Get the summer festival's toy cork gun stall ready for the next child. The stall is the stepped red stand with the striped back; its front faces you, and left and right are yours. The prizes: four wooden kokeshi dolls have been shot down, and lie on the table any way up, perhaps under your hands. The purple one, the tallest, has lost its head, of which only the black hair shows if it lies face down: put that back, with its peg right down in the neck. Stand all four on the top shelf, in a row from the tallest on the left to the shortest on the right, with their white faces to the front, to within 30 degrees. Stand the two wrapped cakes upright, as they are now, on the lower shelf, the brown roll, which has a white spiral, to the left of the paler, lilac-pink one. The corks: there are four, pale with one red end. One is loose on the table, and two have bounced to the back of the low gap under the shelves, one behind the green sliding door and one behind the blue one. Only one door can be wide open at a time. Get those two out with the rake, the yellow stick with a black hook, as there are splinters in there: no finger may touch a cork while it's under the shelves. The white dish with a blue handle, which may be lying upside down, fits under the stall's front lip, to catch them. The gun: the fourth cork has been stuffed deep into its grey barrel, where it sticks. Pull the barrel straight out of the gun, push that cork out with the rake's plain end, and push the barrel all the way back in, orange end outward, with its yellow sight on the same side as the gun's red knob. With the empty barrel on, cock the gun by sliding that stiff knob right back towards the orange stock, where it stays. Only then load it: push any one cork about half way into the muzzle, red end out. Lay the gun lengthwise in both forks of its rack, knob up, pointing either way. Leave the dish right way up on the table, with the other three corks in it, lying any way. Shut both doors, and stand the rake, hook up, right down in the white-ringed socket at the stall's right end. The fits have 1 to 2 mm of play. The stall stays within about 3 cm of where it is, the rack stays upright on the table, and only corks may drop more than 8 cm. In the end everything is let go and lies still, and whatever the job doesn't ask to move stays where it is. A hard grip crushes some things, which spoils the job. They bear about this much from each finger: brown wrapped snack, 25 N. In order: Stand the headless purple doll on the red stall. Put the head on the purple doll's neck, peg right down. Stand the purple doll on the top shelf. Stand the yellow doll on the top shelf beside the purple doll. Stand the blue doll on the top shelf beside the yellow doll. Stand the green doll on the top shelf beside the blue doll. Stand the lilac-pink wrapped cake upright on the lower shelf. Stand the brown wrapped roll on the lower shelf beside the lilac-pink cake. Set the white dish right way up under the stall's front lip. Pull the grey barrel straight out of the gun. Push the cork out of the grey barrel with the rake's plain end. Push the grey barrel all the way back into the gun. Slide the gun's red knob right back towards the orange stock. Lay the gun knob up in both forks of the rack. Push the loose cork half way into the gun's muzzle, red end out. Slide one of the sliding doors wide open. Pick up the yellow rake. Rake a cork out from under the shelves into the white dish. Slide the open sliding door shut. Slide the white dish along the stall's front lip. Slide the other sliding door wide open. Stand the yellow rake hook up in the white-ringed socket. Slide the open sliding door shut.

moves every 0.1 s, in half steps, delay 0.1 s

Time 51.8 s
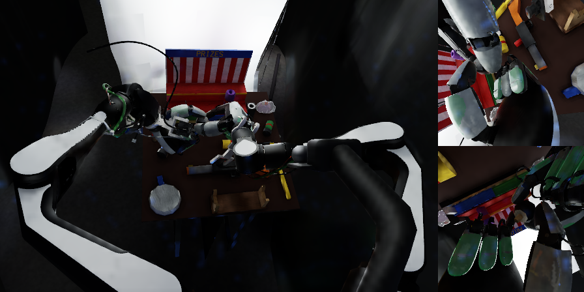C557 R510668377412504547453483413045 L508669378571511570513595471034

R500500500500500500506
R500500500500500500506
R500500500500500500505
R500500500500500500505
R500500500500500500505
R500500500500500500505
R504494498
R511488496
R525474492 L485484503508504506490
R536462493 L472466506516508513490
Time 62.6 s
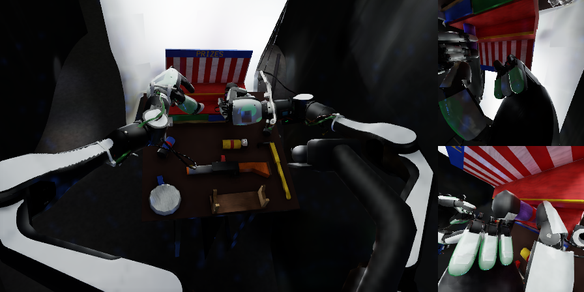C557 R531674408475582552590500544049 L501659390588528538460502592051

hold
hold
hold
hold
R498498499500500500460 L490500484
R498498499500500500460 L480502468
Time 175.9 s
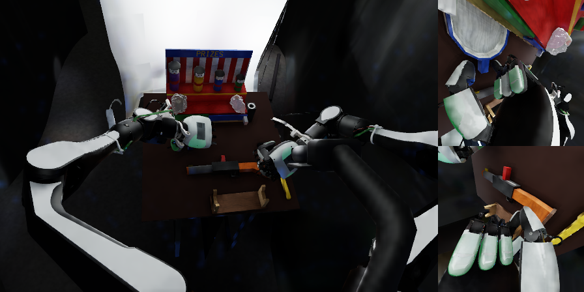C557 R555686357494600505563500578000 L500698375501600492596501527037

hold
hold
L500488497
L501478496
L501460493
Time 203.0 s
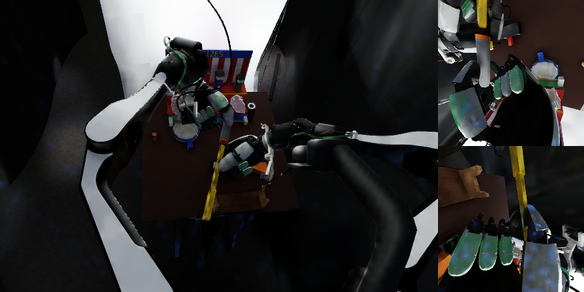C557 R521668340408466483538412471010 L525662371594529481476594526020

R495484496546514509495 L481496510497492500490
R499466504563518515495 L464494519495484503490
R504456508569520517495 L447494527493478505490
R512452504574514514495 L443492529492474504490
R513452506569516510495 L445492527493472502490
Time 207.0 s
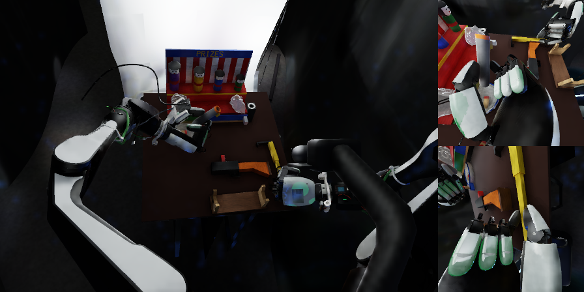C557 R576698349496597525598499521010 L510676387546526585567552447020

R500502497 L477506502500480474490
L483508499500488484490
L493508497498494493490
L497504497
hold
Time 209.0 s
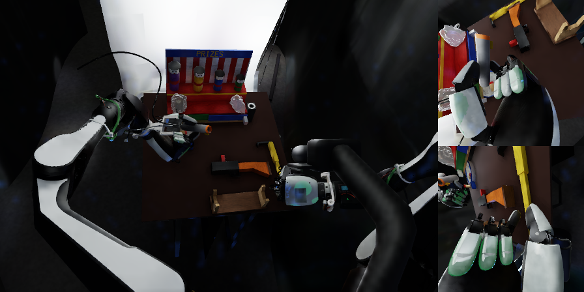C557 R576693348496597523598498521017 L503678377569521570522585453020

R497460510503490503500 L504500467530552542490
R492464509502484504500 L510502469531554541490
R491462511502478504500 L514502470530556540490
R490462515502476504500 L517502473528558538490
R491464518502478501500 L520504472527560540490
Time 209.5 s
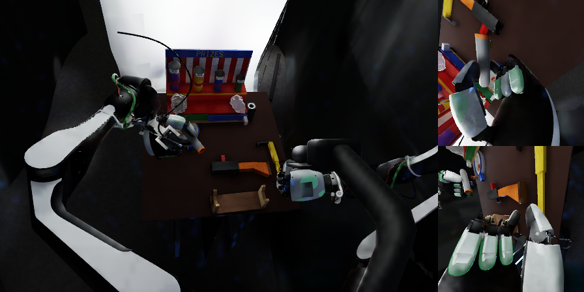C557 R573685347491598520594502534017 L501680369584536541471593479020

R489472520502480501500 L520506475527560540490
R486476520500480503500 L520508478525562539490
R482484522500480503500 L516508480524562540490
R478486524500482503500 L514510483526560541490
R472492521499484502500 L511510483524560543490
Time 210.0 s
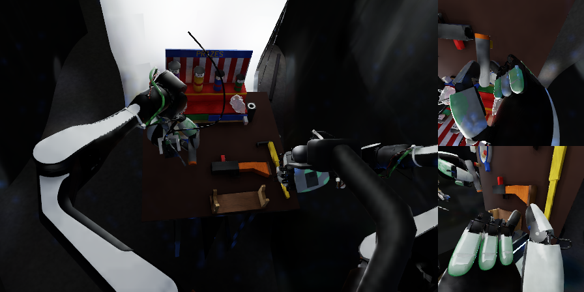C557 R571681351488598516587503549017 L502683364579561510439576522020

R470496522499484502500 L511512483522560543490
R467498522500482503500 L507514485522560543490
R465500521499482502500 L505516484522560543490
R462504518499482502500 L502520481520560545490
R461506517499482502500 L502522478519560546490
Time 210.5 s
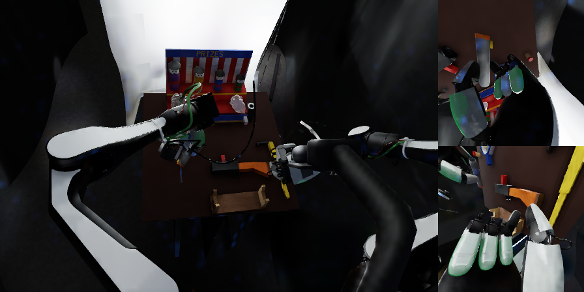C557 R565681355488599511580503560017 L500685362549587492438542566020

R461510513497480497500 L505524475518560545490
R462512508498478496500 L508524471518560545490
R464512507497476495500 L512522466516562544490
R466516504495476493500 L516522461516562541490
R472512503498480496500 L519518464512548530490
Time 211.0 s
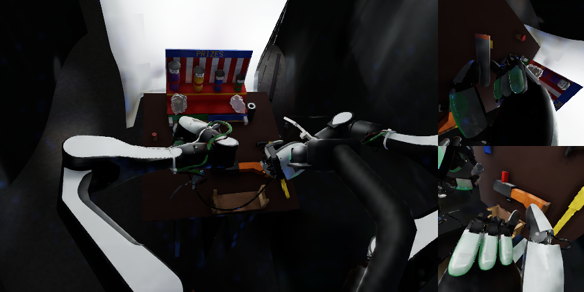C557 R559684358492599507570501572017 L499689358506600494470507595020

R477510500498484496500 L518514468509534520490
R486506499498490499500 L511508480505518509490
R490502500 L506504492500508503490
R496500499
hold
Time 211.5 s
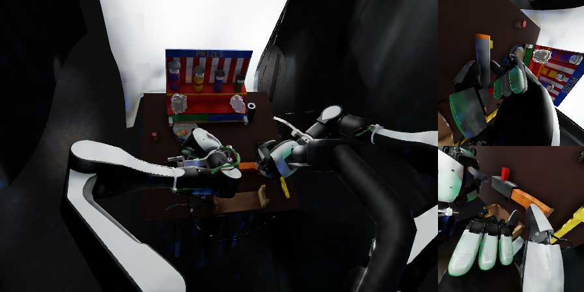C557 R556686358494600505563500577017 L502692353493600499490500599020

hold
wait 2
R498508499500500500480 L501508498
R497518497500500500480 L503518497502498501490
R498530496498500499489 L505526497
R499536494 L508530493
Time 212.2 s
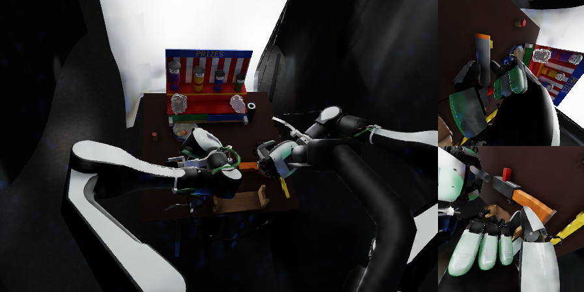C557 R555687358492600505563501578000 L502693353493600500489499599020

R498534496 L508526493
R497522497 L505516497
R498518499 L505510497
R500516500 L506506499
R501518498 L506504499
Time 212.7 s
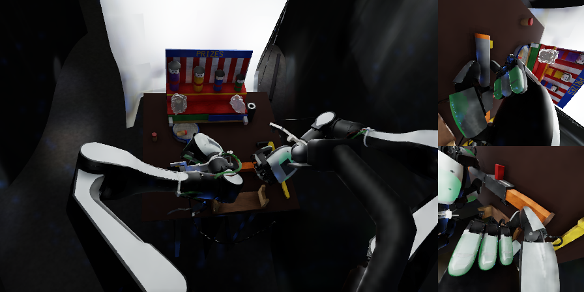C557 R555692357493600504562501578000 L503697352492600500489500599020

R500518500 L506504499
R500522500 L503502500
R500526500
R498524499
R498524499502500494500
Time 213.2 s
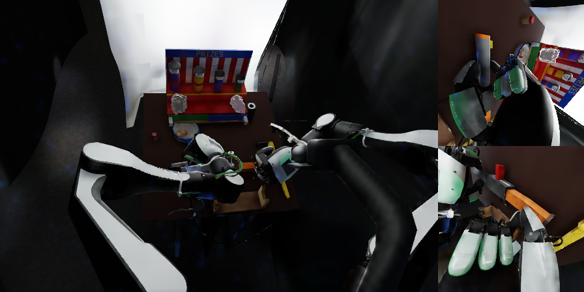C557 R555692357490599504562503578000 L504697352492600500490500599020

R500524500502500494500
R500524500502502494500
R498524499502502491500
R499524502502502491500
R502524504502502491500
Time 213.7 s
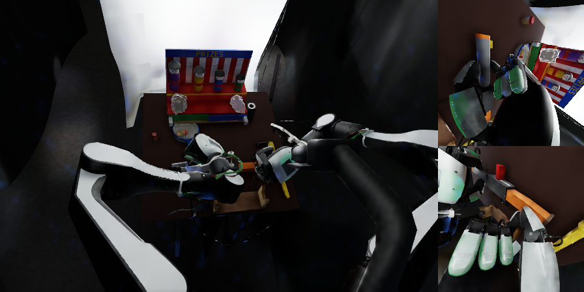C557 R555692357489599504562504578000 L504697352492600500489500599020

R502524504503502493500
R500524503503502493500
R499524502503502493500 L502502501
R500524503503502493500 L506502502
R502524504503502493500 L510500503502500501490
R502524504503502493500 L513500506
R502524504503502493500 L513500503
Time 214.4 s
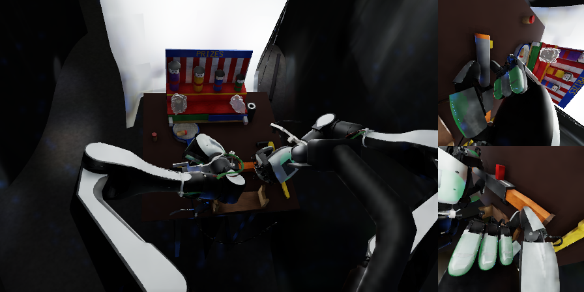C557 R555692357489599504562504578000 L505698353492600500489499599020

R500524503503502493500 L513500500
R500524503503502493500 L510502500
R500524503503502493500 L508502499
R502524504503502493500 L506502502
R502524504503502493500 L506502505
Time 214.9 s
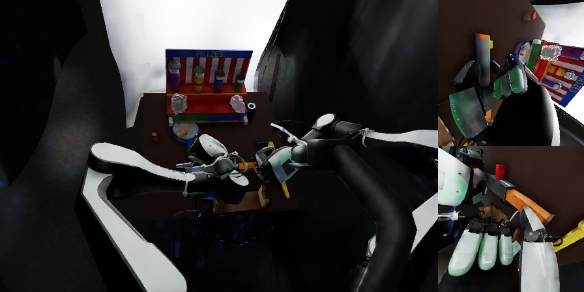C557 R555692357489599504562504578000 L506698353492600500489499599020

R502524504503502493500 L506500505
R500524503503502493500 L506498505
R500524503503502493500 L507496503
R500524503503502493500 L510494503
R502524504503502493500 L512494502
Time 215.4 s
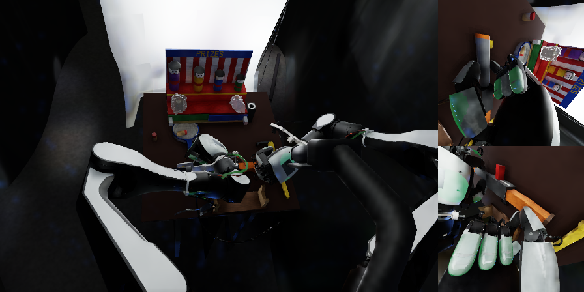C557 R555692357489599504562504578000 L506698353490600500488499599020

R502524504503502493500 L513496500
R502524504503502493500 L514500499
R500524503503502493500 L513502497
R500524503502502491500 L508502499
R500524503502502491500 L506502502
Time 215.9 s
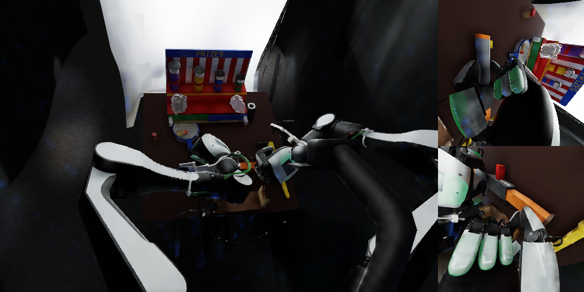C557 R555692357489599504562504578000 L508698353491600500488498599020

R500524503503502493500 L506500502
R500524503503502493500 L506500502
R500524503503502493500 L506500502
R502524504503502493500 L506502502
R502524504503502493500 L506502502
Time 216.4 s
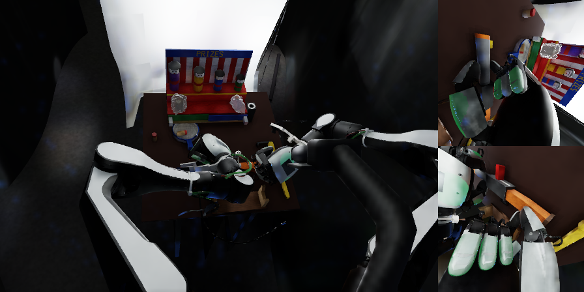C557 R555692357489599504562504578000 L508698353490600500488499599020

R502524504503502493500 L504502501
R502524504503502493500 L504502501
R500524503503502493500 L504502501
R502524501503502493500
R502524501503502493500
R502524504503502493500
R502524504502502491500
R502524504502502491500
R500524503503502493500 L503500500
R500524500503500493500 L503500500501498498490
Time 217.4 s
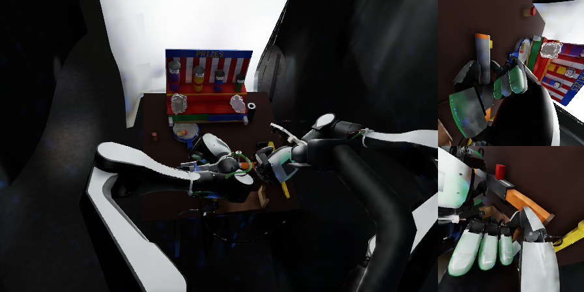C557 R555692357489599504562504578000 L509698354491600500488499599020

R502524501503502493500 L507500501501500496490
R500524503503502493500 L507500501500504497490
R502524504503502493500 L507498501499506502490
R502524504503502493500 L506496502499506507490
R502524504502502491500 L508496499498498509490
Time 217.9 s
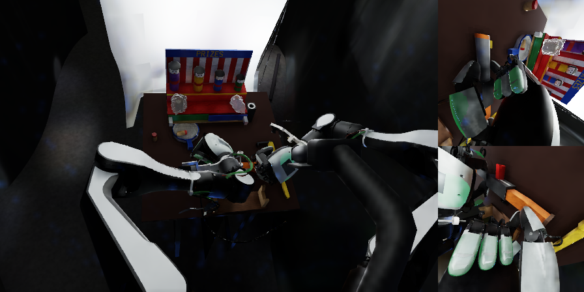C557 R555692357489599504562504578000 L511698354492600501491499600020

R502524501502502491500 L510496498500492510490
R502524501503502493500 L511496496500488503490
R502524501503502493500 L514498496501488496490
R502524504503502493500 L511498499502496491490
R502524504502502491500 L508498499502502491490
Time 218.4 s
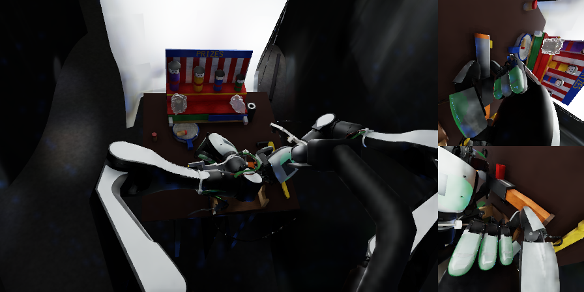C557 R555692357489599504562504578000 L513698354490599500486499599020

R503524503502502491500 L509498502502504494490
R502524501503502493500 L512496502500506500490
R500524500503502493500 L513496500
R503524503503502493500 L513496500500502503490
R502524504502502491500 L513496500
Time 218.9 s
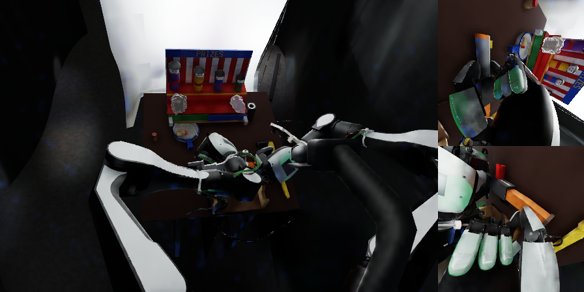C557 R555692357489599504562504578000 L513698354490599500487499599020

R502524504502502491500 L513498500
R502524501502502491500 L511498499
R500524500503500493500 L511498499
R502524501503500493500 L510498500
R502524501503502493500 L510498500
R502524501502502491500 L510498500
R502524501502502491500 L510498500
R502524504503502493500 L507498501501502498524
R502524504503502493500 L504500501501500498524
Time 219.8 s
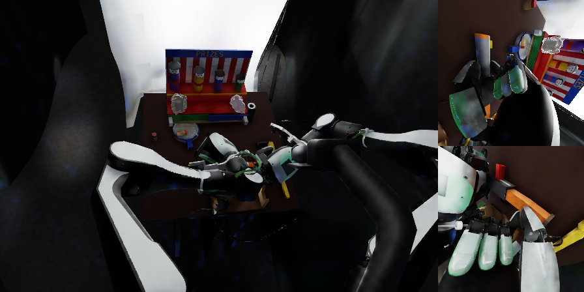C557 R555692357489599504562504578000 L513697354489599499487499599020

R503524503503502493500 L502500501500500500520
R502524501503502493500 L481502498498496506512
R503524503502502491500 L471496497499494507508
R502524504502502491500 L466490498498492509506
R502524504502502491500 L467470499498492509505
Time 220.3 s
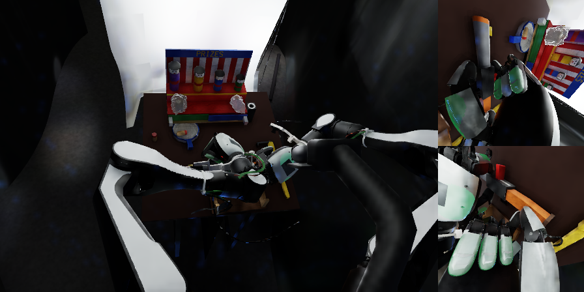C557 R555692357489599504562504578000 L518697355493600501491498600033

R502524501503502493500 L467450499499492507500
R500524500503500493500 L468446502501492506500
R502524501503502493500 L466452504499492504500
R503524503502502491500 L468446510489494488500
R503524503502502491500 L474436520480496474500
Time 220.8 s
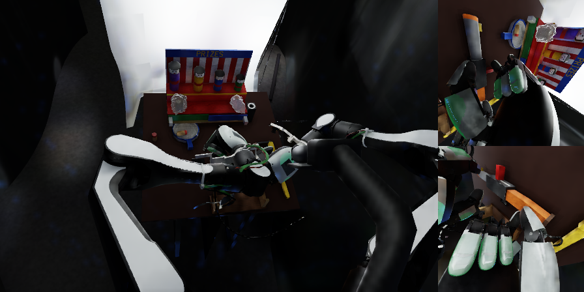C557 R555692357489599504562504578000 L519688355495600501492499600034

R502524504503502493500 L473440537476498457500
R503524503503502493500 L469456547472498446500
R503524503502502491500 L465508549470498442500
R503524503502502491500 L458552551471494443500
R503524503503502493500 L452570541476492460500
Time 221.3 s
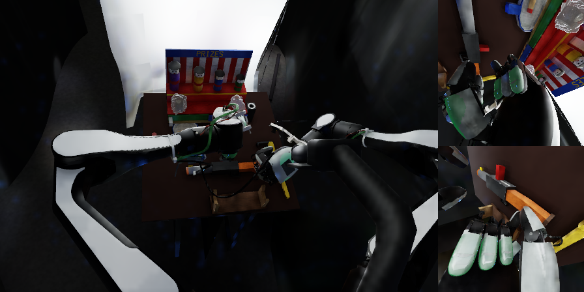C557 R555692357489599504562504578000 L526679360538589475509524597034

R502524501503502493500 L452570531483492476500
R502524501502502491500 L455546520491492492500
R503524503502502491500 L462526508494492501500
R502524504502502491500 L466514504498492506500
R503524503503502493500 L469510503498494506500
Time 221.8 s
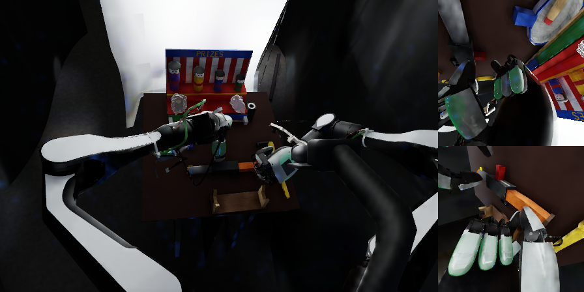C557 R555692357489599504562504578000 L523689365555577467513531594034

R502524501503502493500 L468510502497494507500
R502524501503502493500 L468510502497494507500
R503524503502502491500 L475506503498496506500
R503524503502502491500 L482504501
R502524504502502491500 L490504500
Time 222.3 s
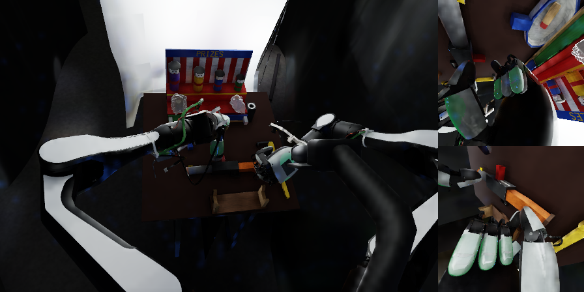C557 R555692357489599504562504578000 L521689365554578467512531594034

R503524503502502491500 L494502501
R502524501503502493500
R502524501503500493500
R503524503503502493500
R503524503502502491500
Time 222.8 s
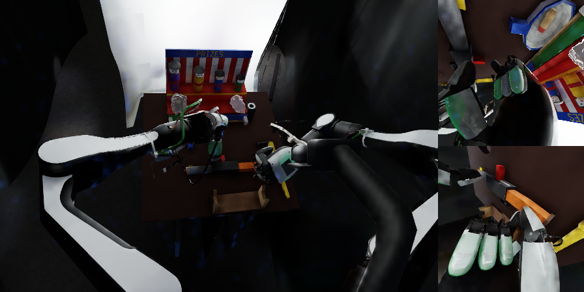C557 R555692357489599504562504578000 L520689365554578467511532594034

R502524501502502491500 L502500501500500500464
R503524503502502491500 L502500501502500501464
R503524503503502493500 L500500500502500501476
R503524503503502493500
R503524503502502491500
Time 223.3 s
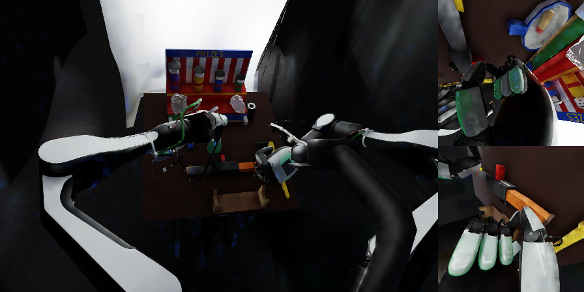C557 R555692357489599504562504578000 L519689365553579468510532594000

R502524504502502491500
R503524503502502491500
R502524501503502493500
R502524501503500493500
R503524503503502493500 L500508500
R503524503502502491500 L500518500
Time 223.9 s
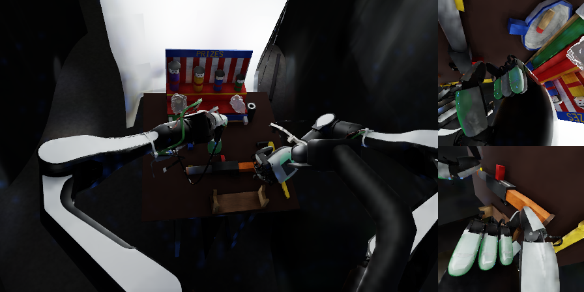C557 R555692357489599504562504578000 L520689365553579468510531594000

R502524501502502491500 L498534499498498499500
R503524503502502491500 L497546497498496499500
R503524503503502493500 L497540497
R503524503503502493500 L498530496
R503524503502502491500 L508516499
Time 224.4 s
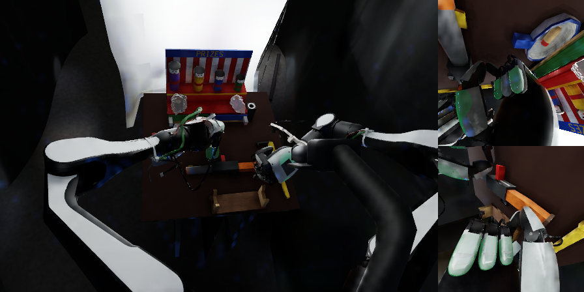C557 R555692357489599504562504578000 L519696365554578469508532594000

R503524503502502491500 L516506503
R503524503502502491500 L527502504
R502524501502502491500 L533500504
R502524501502502491500 L537500505
R503524503503502493500 L539500503
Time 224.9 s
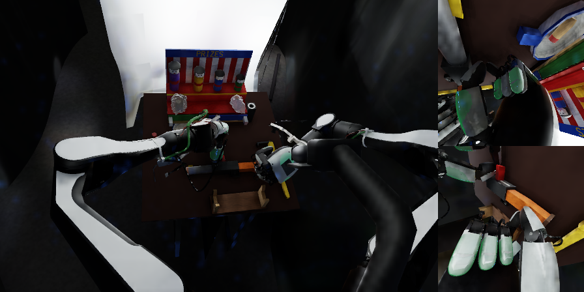C557 R555692357489599504562504578000 L523698365554578469508532594000

R503524503503502493500 L539500503
R503524503503502493500 L542500503
R503524503502502491500 L539500503
R503524503502502491500 L536500503
R503524503502502491500 L524500502
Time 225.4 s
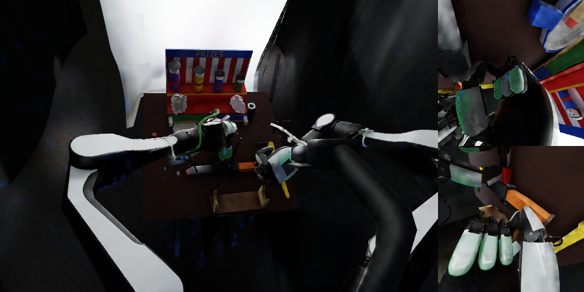C557 R555692357489599504562504578000 L529699366553579469508532594000

R503524503502502491500 L514500499
R503524503502502491500 L500500497
R502524501502502491500 L493500497
R502524501503502493500 L487498497
R502524501503502493500 L483498499
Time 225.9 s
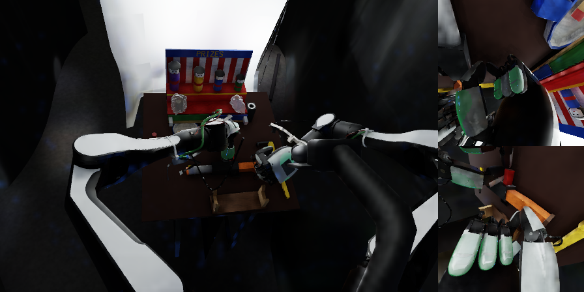C557 R555692357489599504562504578000 L530698367554578469508532594000

R503524503503502493500 L480500499
R503524503502502491500 L481502498
R503524503502502491500 L481502498
R503524503502502491500 L487500500
R503524503502502491500 L493500499
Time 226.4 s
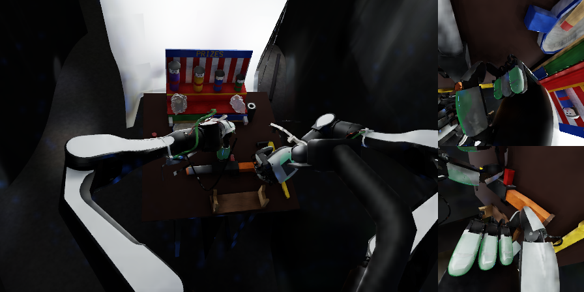C557 R555692357489599504562504578000 L527698366554578469508532594000

R503524503502502491500
R502524501502502491500
R502524501503502493500
R502524501503502493500
R503524503503502493500
R503524503502502491500
R506514502502502491500 L498490499
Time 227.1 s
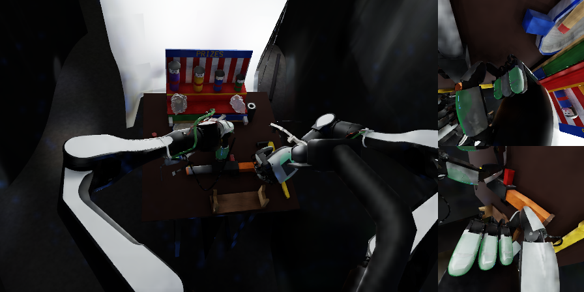C557 R555692357489599504562504578000 L526698366554578469508532594000

R507504501502502491500 L497480500
R517486495503502493500 L493462499
R526466490 L490446502
R529460490 L489450504
R528460497500504500500 L491462505
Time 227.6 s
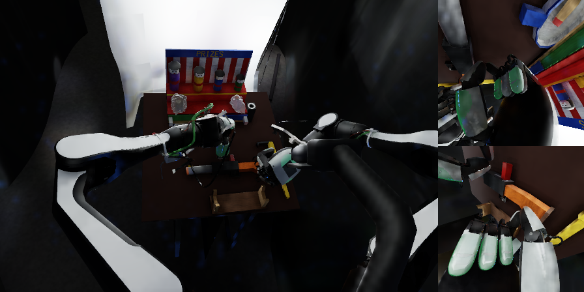C557 R557691355494600504562500578000 L526692365554578468510532594000

R525468510496524502500 L499472507505496504500
R523474519490540502500 L508472509507494503500
R529474528486558501500 L522472505509492508500
R537474530483568499500 L532470498512494510500
R540470533482572501500 L541478484513494513500
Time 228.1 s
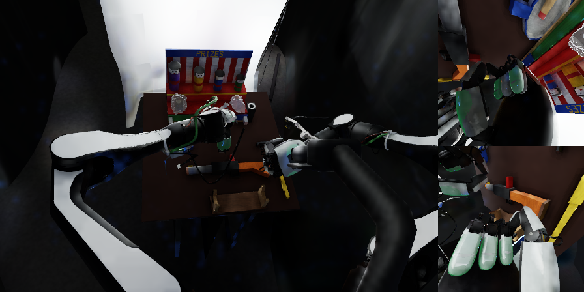C557 R561683359491600498582508557000 L526685367552581475503528596000

R542470531482572501500 L549484475513494516500
R540472530482572501500 L549492468515492517500
R539472529482572501500 L555498464517494517500
R540470530483572502500 L555504464519494515500
R539468531482572503500 L555512464517494514500
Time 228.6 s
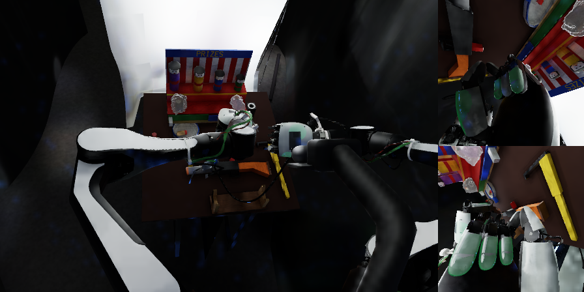C557 R567677366485598489599516505000 L533682364544589490492515599000

R539468531481570505500 L552520470516496513500
R539468531481568508500 L549524478514498511500
R532474524484554507500 L538524485509498508500
R526482513487538507500 L528520491506498505500
R513490506493518502500 L517510495
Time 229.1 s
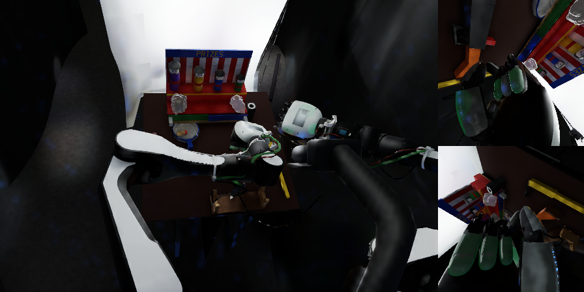C557 R575671373471594484584517448000 L543686359536593504487501599000

R507496501497506500500 L507504498
hold
hold
hold
R503498500500502500540 L502498501502500501540
R503498500500502500540 L500500500502500501540
